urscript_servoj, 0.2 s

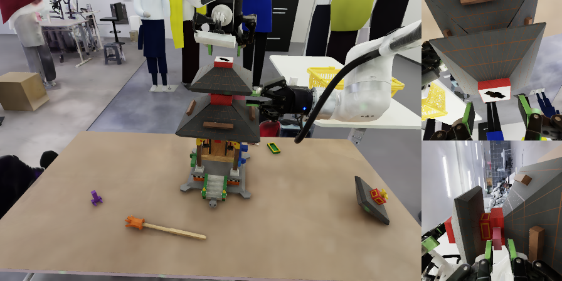R joints 2 1 5 -130 100 100 -41, 519 -87 297, 9 100 0, 1 0 -100, 25. L joints -57 0 12 -90 20 114 138, 518 -4 424, 50 -7 -87, 11 99 -1, 68. Camera -101 18 577, 82 1 -57, 3 -100 2
servoj([0.0372, 0.0130, 0.0946, -2.2683, 1.7413, 1.7505, -0.7119]) # right
rq_move(181) # right
servoj([-0.9905, 0.0020, 0.2041, -1.5635, 0.3441, 1.9904, 2.4100]) # left
rq_move(57) # left

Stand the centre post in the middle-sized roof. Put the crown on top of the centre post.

servoj([0.0238, 0.0006, 0.0825, -2.2772, 1.7281, 1.7248, -0.7057]) # right
rq_move(182) # right
servoj([-0.9946, -0.0070, 0.1995, -1.5550, 0.3497, 1.9682, 2.4072]) # left
rq_move(56) # left
